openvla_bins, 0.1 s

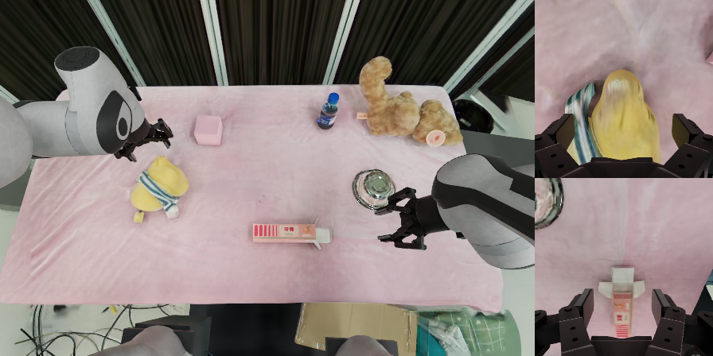R 276 111 686, -51 32 80, -2 93 -38, 52. L -313 -71 773, -1 38 92, 89 -41 18, 85. Camera 825, 1 -37 -93

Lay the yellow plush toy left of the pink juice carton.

128 128 128 128 128 128 155 128 129 130 128 128 128 255
